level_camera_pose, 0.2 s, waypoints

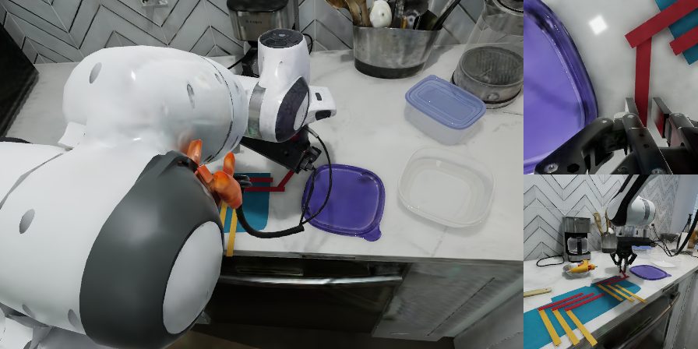R -11 689 506, 1 100 0, -81 0 59, 21. Camera 702, -10 81 57, 99 12 0
R497672376501600500419500559021

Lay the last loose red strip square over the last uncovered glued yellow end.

R501671381500600500419500559000
